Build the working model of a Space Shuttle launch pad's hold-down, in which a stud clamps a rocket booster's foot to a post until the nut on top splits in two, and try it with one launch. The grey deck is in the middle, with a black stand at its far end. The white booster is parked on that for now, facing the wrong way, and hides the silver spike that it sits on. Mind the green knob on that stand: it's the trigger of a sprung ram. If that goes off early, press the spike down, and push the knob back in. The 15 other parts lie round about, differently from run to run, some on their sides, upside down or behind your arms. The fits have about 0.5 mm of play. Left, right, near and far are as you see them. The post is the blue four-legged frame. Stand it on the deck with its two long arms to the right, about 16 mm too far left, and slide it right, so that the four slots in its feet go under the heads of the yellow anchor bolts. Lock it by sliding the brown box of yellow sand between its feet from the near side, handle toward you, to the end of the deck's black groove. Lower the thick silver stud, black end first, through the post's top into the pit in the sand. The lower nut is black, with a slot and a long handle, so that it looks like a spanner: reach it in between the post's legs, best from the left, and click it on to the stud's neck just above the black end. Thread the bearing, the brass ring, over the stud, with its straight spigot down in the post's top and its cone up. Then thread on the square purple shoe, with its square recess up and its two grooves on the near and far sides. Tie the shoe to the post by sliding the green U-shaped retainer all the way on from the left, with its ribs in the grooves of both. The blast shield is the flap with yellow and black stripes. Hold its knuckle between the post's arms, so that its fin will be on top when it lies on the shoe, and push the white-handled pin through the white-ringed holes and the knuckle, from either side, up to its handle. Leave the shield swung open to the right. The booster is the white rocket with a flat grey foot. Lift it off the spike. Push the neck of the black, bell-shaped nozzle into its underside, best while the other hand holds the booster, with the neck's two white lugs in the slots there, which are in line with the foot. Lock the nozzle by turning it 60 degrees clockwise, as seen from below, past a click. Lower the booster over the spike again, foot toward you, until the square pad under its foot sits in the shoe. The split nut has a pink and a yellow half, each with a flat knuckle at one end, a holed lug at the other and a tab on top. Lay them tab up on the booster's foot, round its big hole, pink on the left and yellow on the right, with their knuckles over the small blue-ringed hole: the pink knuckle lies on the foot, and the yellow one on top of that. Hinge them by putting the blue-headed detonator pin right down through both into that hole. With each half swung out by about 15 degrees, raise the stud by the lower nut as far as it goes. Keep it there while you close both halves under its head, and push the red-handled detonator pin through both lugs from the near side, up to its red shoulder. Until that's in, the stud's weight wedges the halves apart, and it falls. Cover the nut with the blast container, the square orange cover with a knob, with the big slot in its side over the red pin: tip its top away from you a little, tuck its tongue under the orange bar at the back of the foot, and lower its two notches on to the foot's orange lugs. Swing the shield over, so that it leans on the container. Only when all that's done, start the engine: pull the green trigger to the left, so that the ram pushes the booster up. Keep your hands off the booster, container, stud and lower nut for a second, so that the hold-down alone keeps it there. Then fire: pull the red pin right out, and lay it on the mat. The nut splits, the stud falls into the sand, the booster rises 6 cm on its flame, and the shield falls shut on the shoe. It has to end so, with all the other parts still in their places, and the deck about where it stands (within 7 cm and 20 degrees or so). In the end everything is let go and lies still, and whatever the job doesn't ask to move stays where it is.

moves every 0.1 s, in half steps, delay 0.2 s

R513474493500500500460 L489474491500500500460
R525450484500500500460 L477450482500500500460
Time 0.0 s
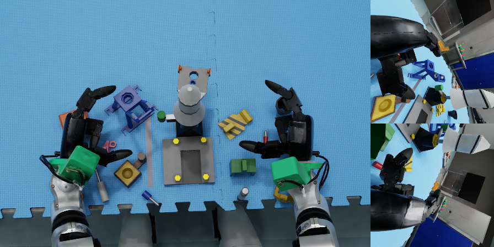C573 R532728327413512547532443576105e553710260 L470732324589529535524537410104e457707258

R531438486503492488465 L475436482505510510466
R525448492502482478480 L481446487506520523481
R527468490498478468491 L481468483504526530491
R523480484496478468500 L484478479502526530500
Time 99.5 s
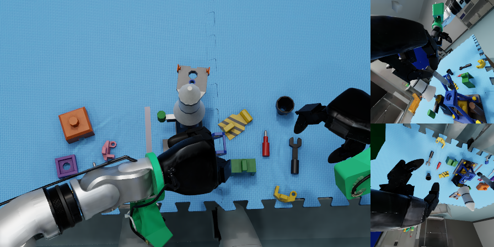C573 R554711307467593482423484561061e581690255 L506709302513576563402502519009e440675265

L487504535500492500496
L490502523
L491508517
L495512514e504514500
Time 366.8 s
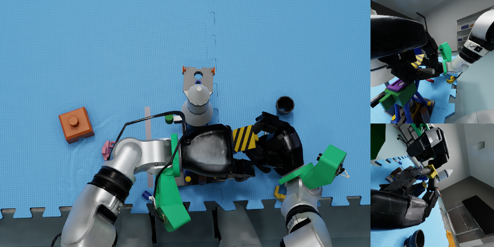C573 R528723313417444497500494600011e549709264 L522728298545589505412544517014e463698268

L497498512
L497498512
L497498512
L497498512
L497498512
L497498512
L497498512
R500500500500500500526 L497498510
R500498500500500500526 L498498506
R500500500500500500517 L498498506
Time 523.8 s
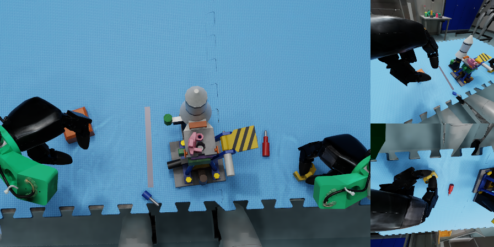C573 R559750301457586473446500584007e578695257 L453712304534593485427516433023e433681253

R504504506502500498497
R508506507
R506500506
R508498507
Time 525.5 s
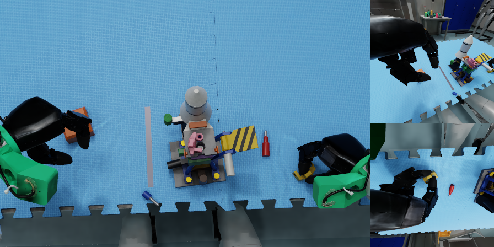C573 R559751302458587473446500584007e576696258 L453712304534593485427516433023e433681253

R504498504500502500521
R504496504500502500514
R502496506500502500510
R504496506500502498508
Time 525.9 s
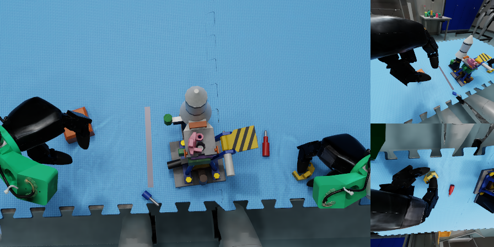C573 R559751301458586473446500584021e576696258 L453712304534593485427516433023e433681253

R504496506502502500506
R502496506502502500506
R504496504502502500505
R504496506502502500505
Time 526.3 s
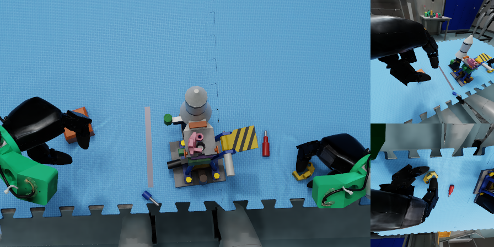C573 R559751301458587472446500584024e576696258 L453712304534593485427516433023e433681253

R506496504500502500505
R506498504500502498505
R502496504502500500505
R502494506502502500505
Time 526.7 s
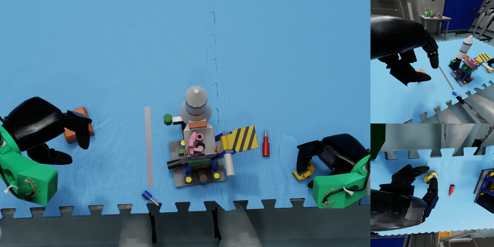C573 R559751301458587473446500584025e576696258 L453712304534593485427516433023e433681253

R504496504500502500505
R502496506500502500505
R506498504500502500505
R504496506502502500505
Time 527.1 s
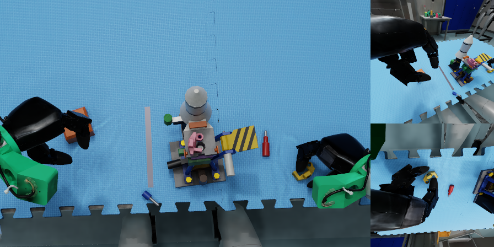C573 R559751301458587472445500584025e576696258 L453712304534593485427516433023e433681253

R502494506502502500505
R502494506502502500505
R504496506502502500505
R506498506
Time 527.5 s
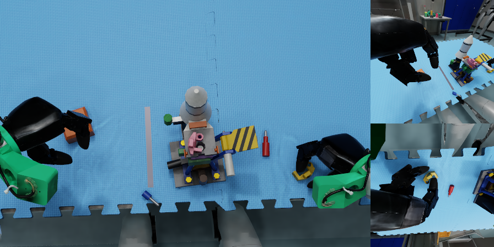C573 R559751301458587472445500583025e576696258 L453712304534593485427516433023e433681253

R504498506
R502496506
R502494506
R502494506
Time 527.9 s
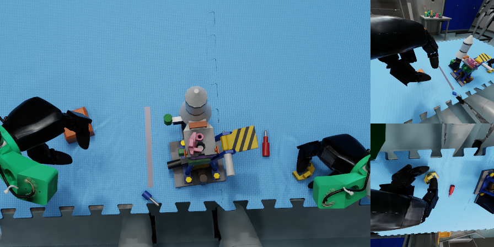C573 R559752301458587473445500584025e576696258 L453712304534593485427516433023e433681253

R506496506
R506496504
R506498504
R502496506
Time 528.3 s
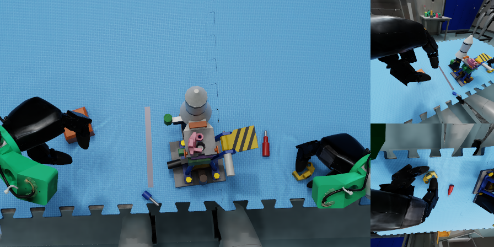C573 R559751301458587473445500583025e576696258 L453712304534593485427516433023e433681253

R504498506
R504496504
R504496506
R513468513
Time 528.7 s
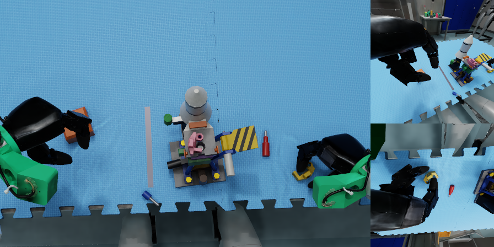C573 R559751301458587473445500584025e576696258 L453712304534593485427516433023e433681253

R529444520
R521446520511504487500
R497470512520504475500
R480486502526502468500
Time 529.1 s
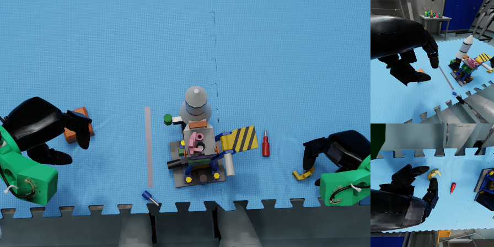C573 R562747302461588472445502584025e579693257 L453712304534593485427516433023e433681253

R476492502529500464500
R480490502529500464500
R484490503529500462500
R486490501529502462500
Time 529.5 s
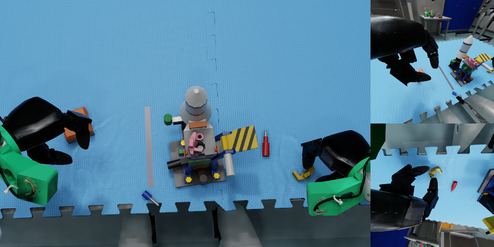C573 R561745302476596483446501584025e585686251 L453712304534593485427516433023e433681253

R490490499529502460500
R494490500529502458500
R494490502529502458500
R492490499529502460500
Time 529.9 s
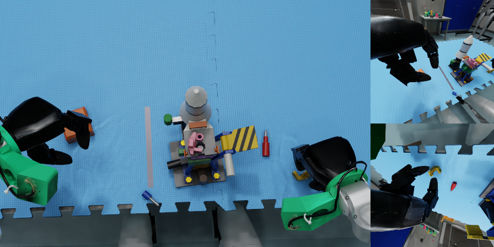C573 R558744301500600500445500584025e586685248 L453712304534593485427516433023e433681253

R490490497529500460500
R494490496529500458500
R492490495529500458500
R496494502522500472500
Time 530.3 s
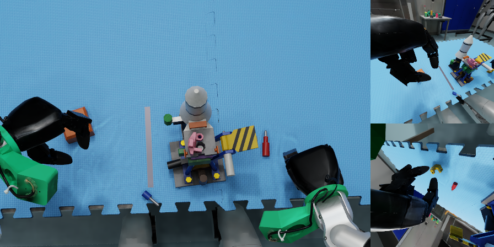C573 R556743299524596515445500584025e585689248 L453712304534593485427516433023e433681253

R504502506515500483500
R510510507509500491500
R508512507507498492500
R506510506507498492500
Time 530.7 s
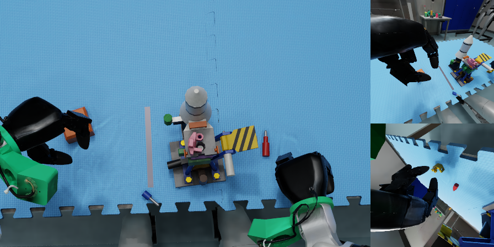C573 R556743299538589525446500584025e582693249 L453712304534593485427516433023e433681253

R504508504504500494500
hold
hold
hold
